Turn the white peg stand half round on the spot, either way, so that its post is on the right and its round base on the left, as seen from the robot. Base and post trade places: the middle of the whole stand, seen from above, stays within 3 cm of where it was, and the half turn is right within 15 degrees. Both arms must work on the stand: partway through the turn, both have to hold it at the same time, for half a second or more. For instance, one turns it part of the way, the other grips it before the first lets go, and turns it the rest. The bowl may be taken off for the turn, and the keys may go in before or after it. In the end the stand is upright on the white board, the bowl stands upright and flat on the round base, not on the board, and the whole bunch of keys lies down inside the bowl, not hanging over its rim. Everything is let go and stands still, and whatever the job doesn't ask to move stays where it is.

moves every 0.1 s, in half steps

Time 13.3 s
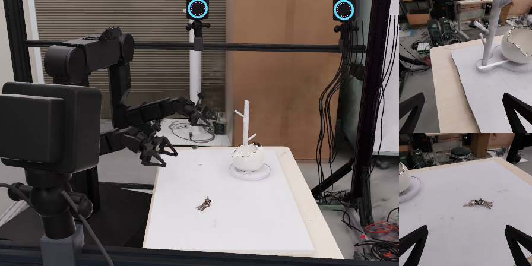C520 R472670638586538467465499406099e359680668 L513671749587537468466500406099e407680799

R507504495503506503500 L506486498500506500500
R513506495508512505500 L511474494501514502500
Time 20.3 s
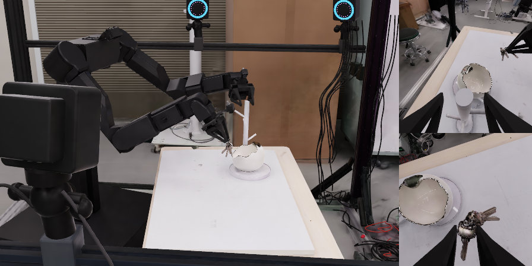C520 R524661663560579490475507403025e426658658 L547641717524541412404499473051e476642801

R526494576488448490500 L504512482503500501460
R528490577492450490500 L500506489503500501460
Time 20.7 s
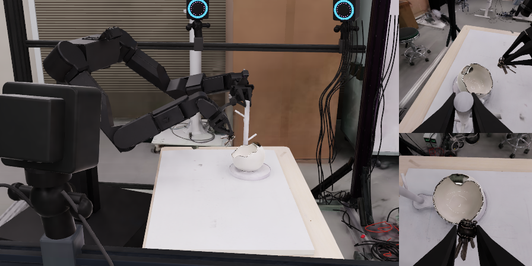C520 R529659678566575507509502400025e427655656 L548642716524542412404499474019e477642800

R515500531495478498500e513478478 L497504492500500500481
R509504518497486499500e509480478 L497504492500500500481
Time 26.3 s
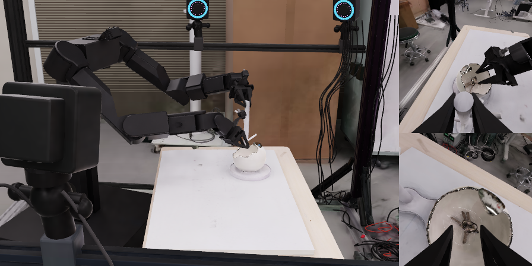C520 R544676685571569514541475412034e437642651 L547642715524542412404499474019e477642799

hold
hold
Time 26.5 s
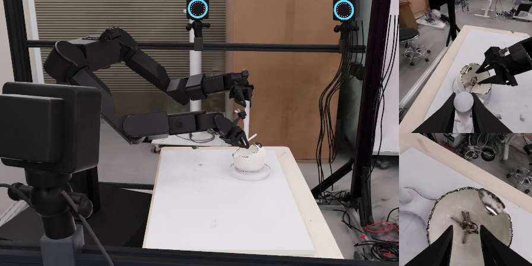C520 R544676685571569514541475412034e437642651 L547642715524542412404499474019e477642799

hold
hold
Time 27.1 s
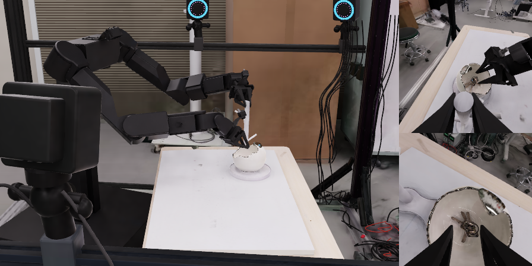C520 R544677685571569514541475412034e437642651 L547642715524542412404499474019e477642799

hold
hold
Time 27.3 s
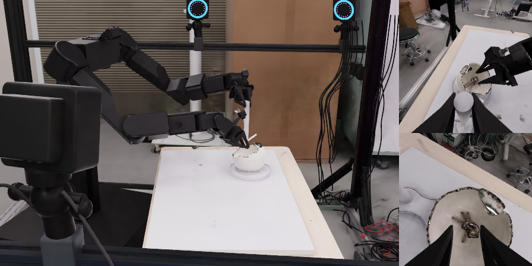C520 R544677685571569514541475412034e437642651 L547642715524542412404499474019e477642799

hold
hold
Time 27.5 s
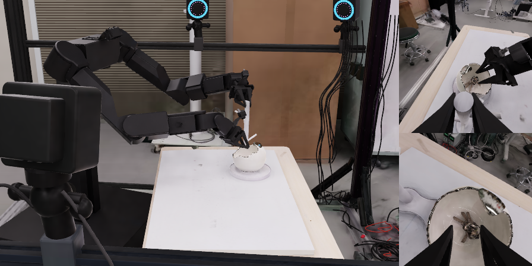C520 R544677685571569514541475412034e437642651 L547642715524542412404499474019e477642799

hold
hold
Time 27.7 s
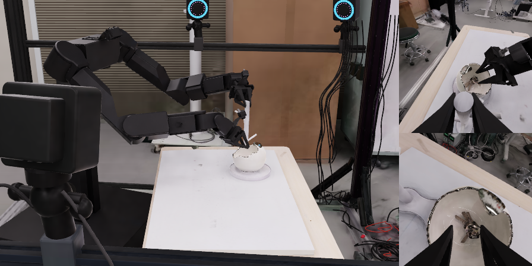C520 R544677685571569514541475412034e437642651 L547642715524542412404499474019e477642799

hold
hold
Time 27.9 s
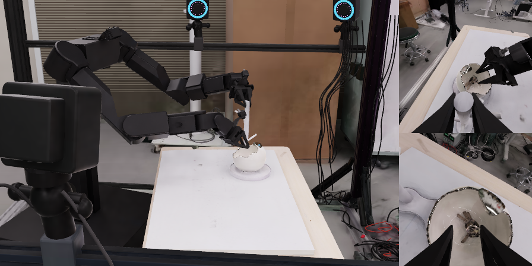C520 R544677685571569514541475412034e437642651 L547642715524542412404499474019e477642799

hold
hold
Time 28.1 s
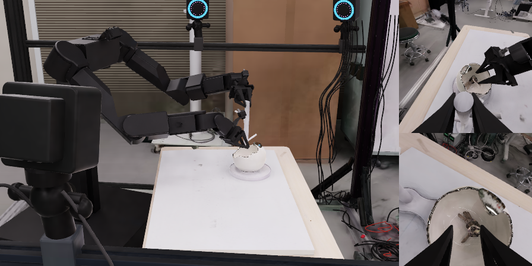C520 R544677685571569514541475412034e437642651 L547642715524542412404499474019e477642799

hold
hold
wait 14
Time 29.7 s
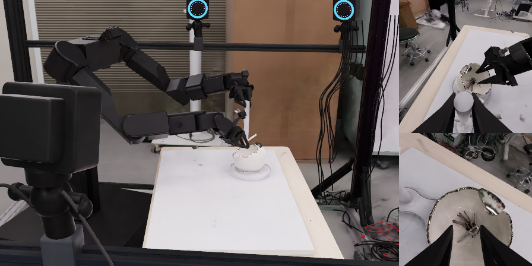C520 R544677685571569514541475412034e437642651 L547642715524542412404499474019e477642799

R502508512500500500466
R506516521500500500466
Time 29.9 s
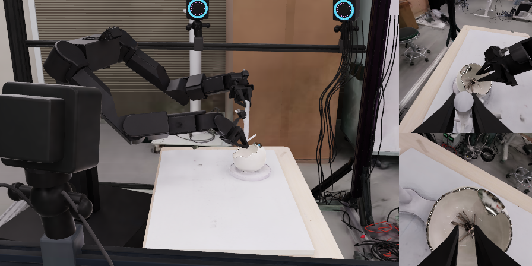C520 R545677685572569513540475412010e437642652 L547642715524542412404499474019e477642799

R504534522499498503480
R502548523
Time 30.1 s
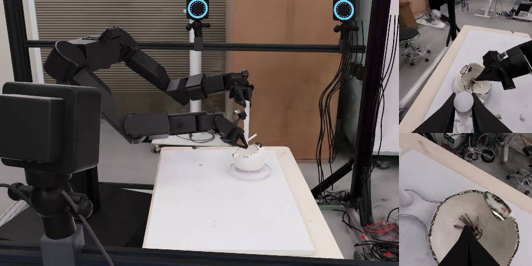C520 R545679687572568514541475412000e437643653 L547642715524542412404499474019e477642799

R503548497
R506544475
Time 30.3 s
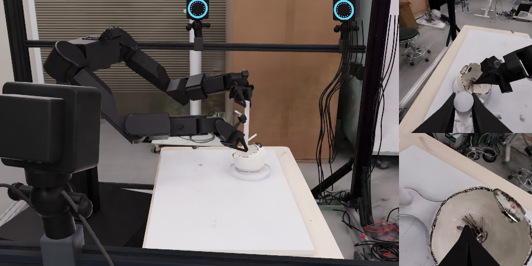C520 R545683687572568515542476412000e438643654 L547642715524542412404499474019e477642799

R510524462
R512504462
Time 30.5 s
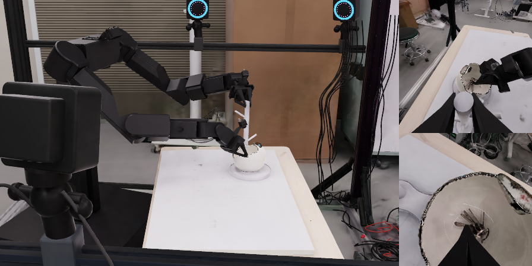C520 R545686685570570515542477412000e438642654 L547642715524542412404499474019e477642799

R514472476
R510456481
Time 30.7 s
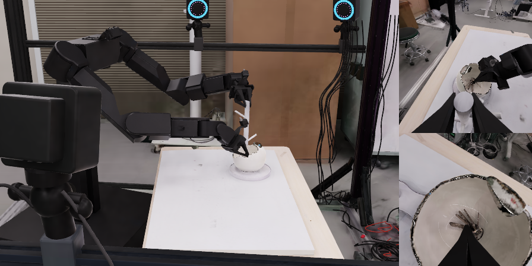C520 R546685683570571514542476413000e439641653 L547642715524542412404499474019e477642799

R496450499
R485442518
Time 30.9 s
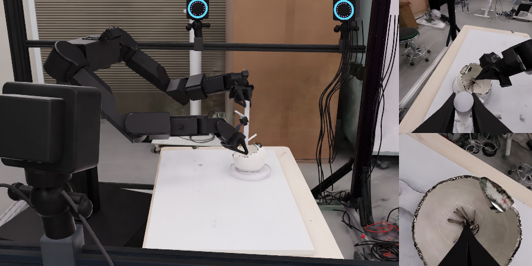C520 R545681683569571512542475413000e438641652 L547642715524542412404499474019e477642799

R491454522504500492500
R496480512504500494500
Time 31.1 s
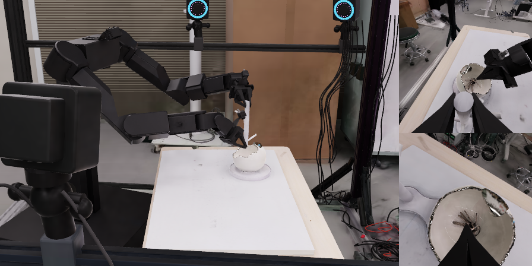C520 R544677686570570513542474413000e437642652 L547642715524542412404499474019e477642799

R499496498
R502496493
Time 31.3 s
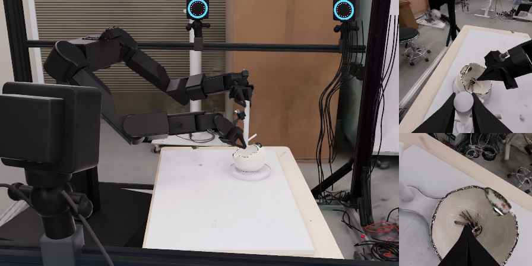C520 R544678686570570514542475413000e437643652 L547642715524542412404499474019e477642799

R504492492
R504492492
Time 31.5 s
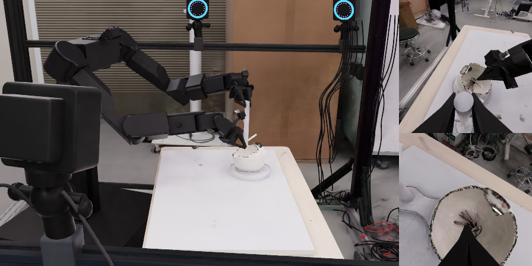C520 R544677686571570514542475413000e437643652 L547642715524542412404499474019e477642799

R502494495
R503496497
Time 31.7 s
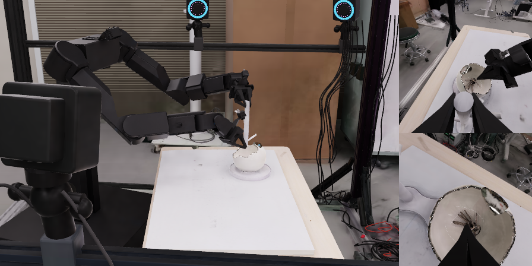C520 R544677685571569514541475412000e437643651 L547642715524542412404499474019e477642799

R502496499
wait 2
R490488497
R482478496503500497500
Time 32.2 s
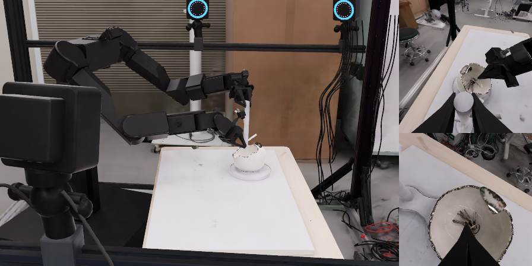C520 R543675685571569513541475412000e436643650 L547642715524542412404499474019e477642799

R456452495509500490500
R428442494511500490500
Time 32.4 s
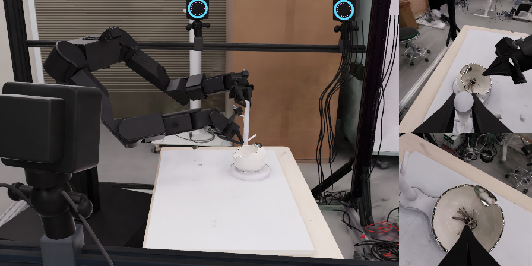C520 R538671683572568515540477411000e431646647 L547642715524542412404499474019e477642799

R403458514521498475515 L496496501500494500490
R394476537529498462515 L492492501500488500490
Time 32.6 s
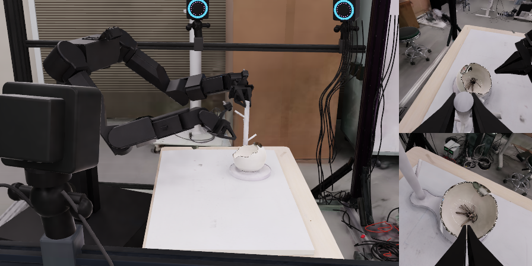C520 R530666684580558519536480409007e421653644 L547642715526542413404499471020e476644799

R381522560533496462530 L480490497499474498490
R382546567532496465519 L473488495499462498490
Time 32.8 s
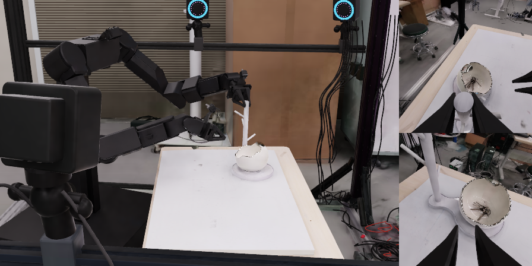C520 R519669690586543526535486407026e408663645 L547642716536543418409499459020e472648799

R407548560531498469524 L457488488499458496490
R429548551531500469515 L451486482496458495490
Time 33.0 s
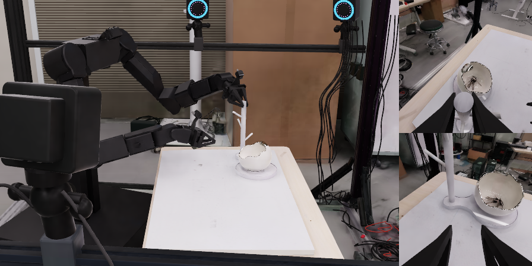C520 R510674696591528531535493406040e397670649 L544642716550544425417499444020e466655796

R483548536520502480509 L450486474496456495490
R522554526512502491500 L450486469497456497490
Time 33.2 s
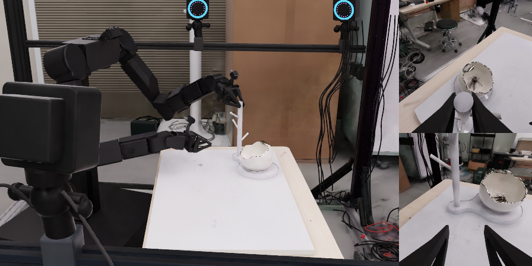C520 R508677698593519532533496406045e393672652 L540642715563544436429500430020e460661791

R540540522505500496500 L453486466497456497490
R531530516 L457488463497456497490
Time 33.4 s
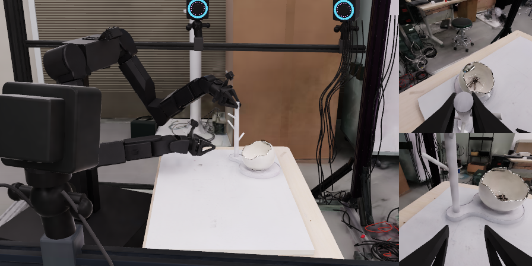C520 R512680698593517532532498405045e395672654 L537642713574544449443501418020e455666783

R516518509 L462490461497458497490
R508512510 L469490460495462498490
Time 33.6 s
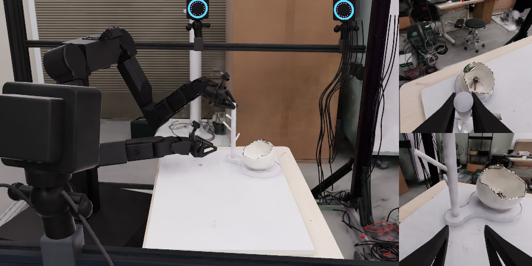C520 R513681698593518531532497405045e396672654 L534642711582543462457501410020e451669774

R504506516 L477492466497470499490
R504504516 L482494468497474499490e495496451
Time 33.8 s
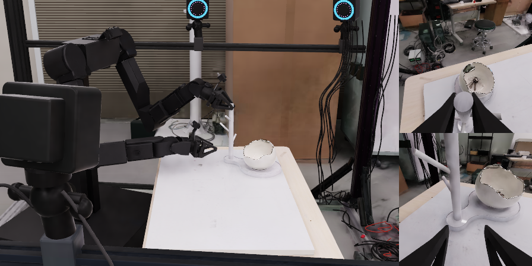C520 R513682698593518531532497405045e396672654 L532642709586543471468500405020e449669768

R504504516 L489500476497484499490e509492478
R502502512 L494502479500492500490
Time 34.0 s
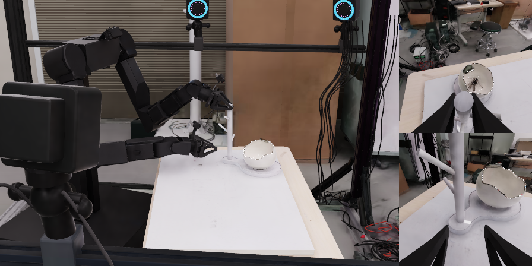C520 R513682699593518532533498405045e397672654 L531642708588542476473499404020e449669766

R500502506 L499502485
L502500487
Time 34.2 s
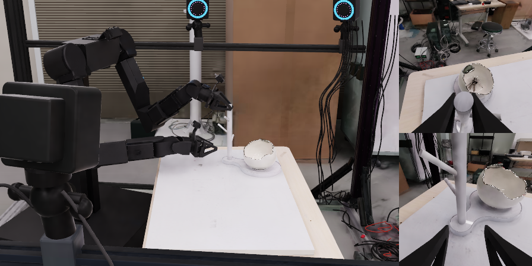C520 R513682699593518532533497406045e397672654 L530642707588542477475499403020e449669765

L502502489
L502500489
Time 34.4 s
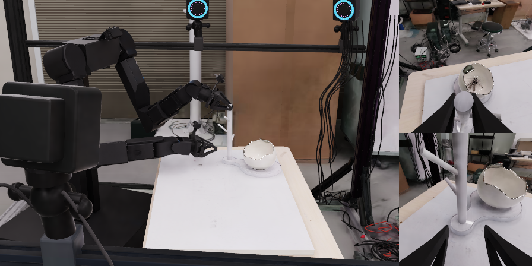C520 R513682700593518532533497406045e397672654 L531642707588542477475499403020e449669765

L501502491e509496501
L500502494e507496502
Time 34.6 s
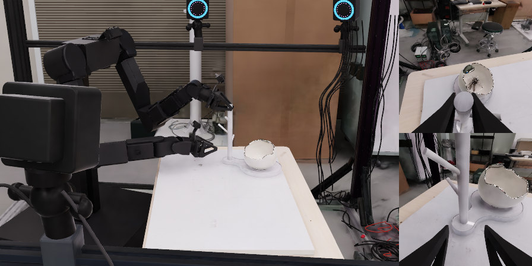C520 R513682700593518532533497406045e397672655 L531642706588542477475499403020e449669765

hold
hold
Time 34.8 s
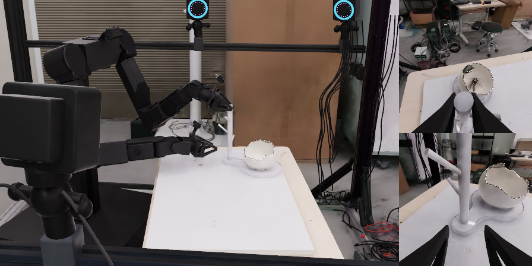C520 R513682700593518532533497406045e397672655 L531642706588542477475499403020e450668765

hold
R513502506
R526504512
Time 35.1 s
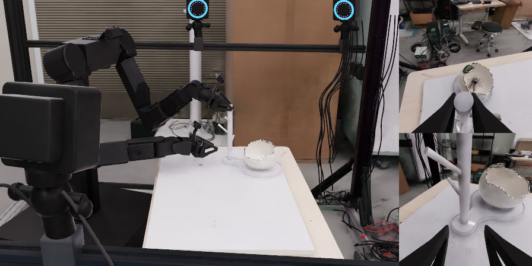C520 R514683700593518532533497406045e398672655 L531642706588542477475499403020e450668765

R553506523
R570510528 Le520490520
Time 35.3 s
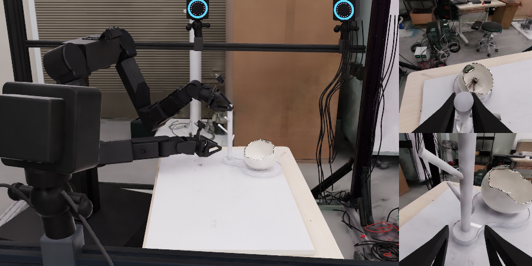C520 R520683703593517532533497406045e403671658 L530642705588542477475499403020e450668765

R572516527 Le525488523
R563520520
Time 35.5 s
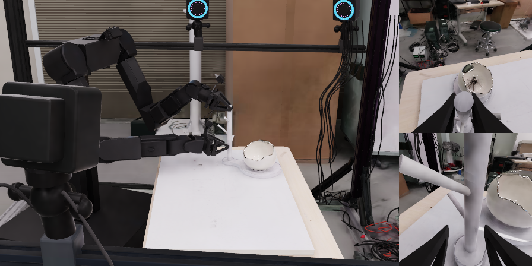C520 R527683706593516533533497406045e411668661 L530642705587542476474499404020e452667767

R541524508 L504498505
R527520503 L504498505
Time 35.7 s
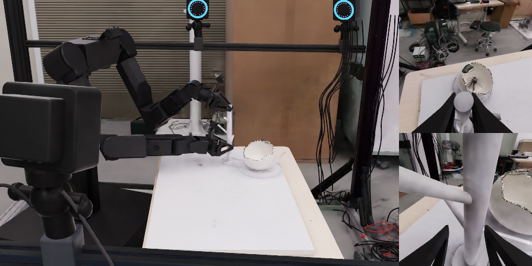C520 R531684707593517532533498406045e415667663 L530642705587542476474499404020e452667767

R511512500501502502460 L501500504
R504506499501502502460 L502498506e514492514
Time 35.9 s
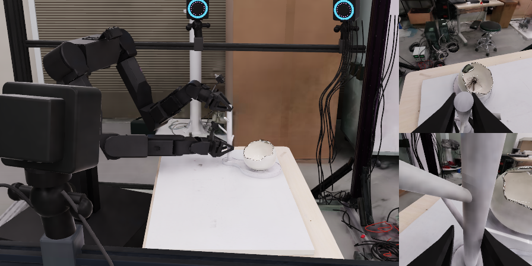C520 R532685707593518531532497405026e416666663 L530642705587542476474499403020e453667767

R501502497500500500468 L503498503e514492514
R498500507502498499480 L503498503
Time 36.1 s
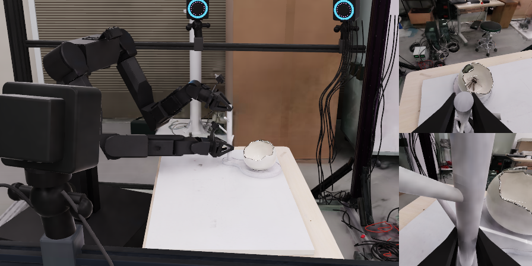C520 R532685706593518531532497405020e416666663 L530642705587542476474499403020e454667768

R498502505503498501480
R496502506503498501480
R498502505
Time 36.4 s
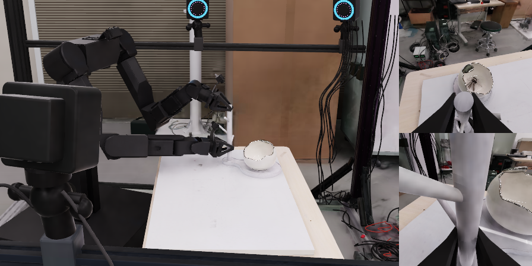C520 R532685706593518531532497405020e416666663 L530642705587542476474499403020e454666768

R499500504
hold
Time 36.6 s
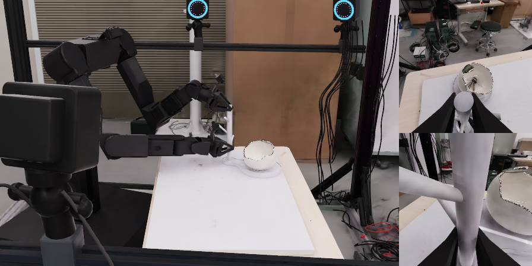C520 R532685707593518532533497405020e416666663 L530642705587542476474499403020e454666768

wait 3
L501500502500500500527
R499500503 L501500502500500500527
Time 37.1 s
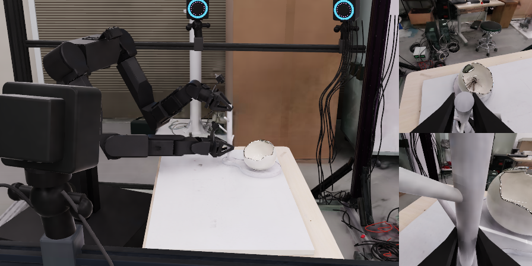C520 R532685707593517532533498406020e416666663 L530642705587542476474500403031e454666769

R499498503 L500498500500500500524
L499498496500500500506
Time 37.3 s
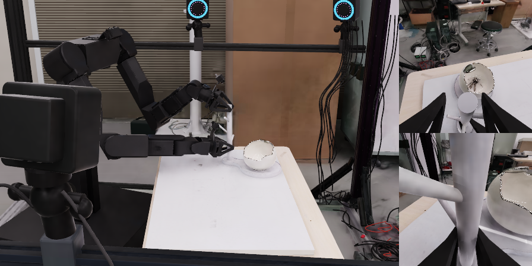C520 R532685707593517532533498406020e416666663 L530642706588542477474500403045e454666769

R497496499500498500490 L497500491500510500500e511494519
R497496497500494500490e504490477 L494502489500518500500e514494533
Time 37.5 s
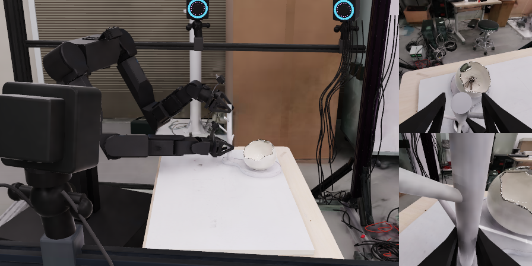C520 R532685707593517533534499406020e416666662 L530643704586544472470498405045e455666771

R494496489500486500490e507484461 L495498493504536494500
R491498482494480500490 L490492484501552496500
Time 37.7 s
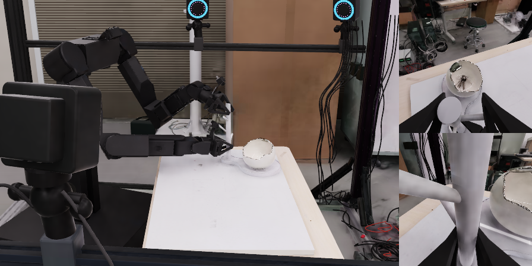C520 R531685708590517540541500409020e417664659 L529645701579544458454499411045e457665777

R495496470496480499490 L491486493502556493500
R498496467497480499490 L493484492502560493500
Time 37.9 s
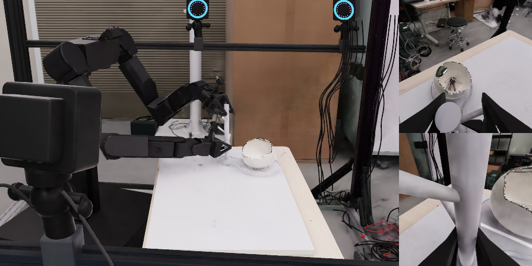C520 R529685707586517548548500413020e417663655 L527644698568543441435499424045e460662785

R503496463495480498490 L497484492502560493500
R505498460495480498490 L501490491502560495500
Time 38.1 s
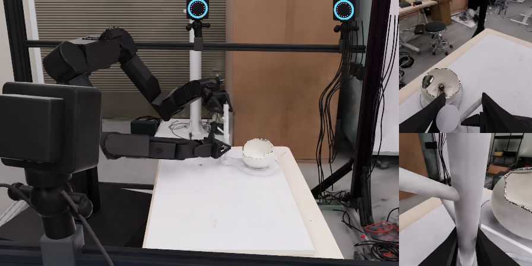C520 R528685706582517555556499417020e419660652 L525642696552541426418500442046e464658792

R508496457496480499490 L504498488504560499500
R510496456496480499490 L509504490506558498500
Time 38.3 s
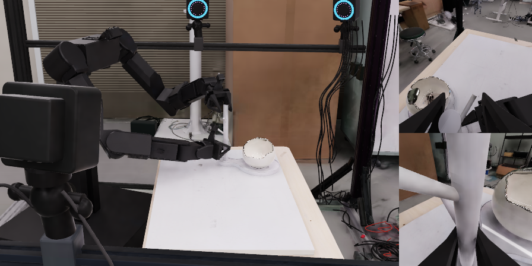C520 R527685705576517563564500423019e422656649 L523641694534540415407501464046e470652796

R510496456496480499490 L511510490508558499500
R511498455496482499490 L510518488509558501500
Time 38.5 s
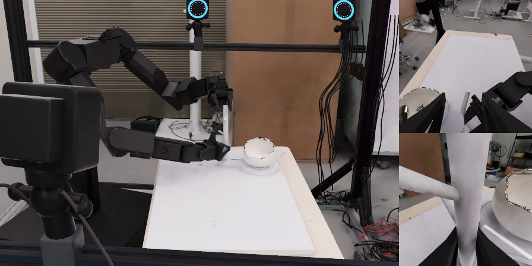C520 R527684703570517569570500429019e425652647 L522640692513541410401503487046e476644796

R512498457496482499490 L513518489507556502500
R513498459495482498490 L516520490508554504500
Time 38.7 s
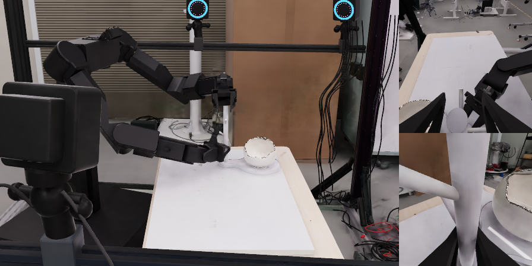C520 R527684701564516575576500435019e429647645 L522641692493542410401505510046e482636794

R515500460496488499490 L517520488508544504500
R518500468496492499490 L511516479506534506500
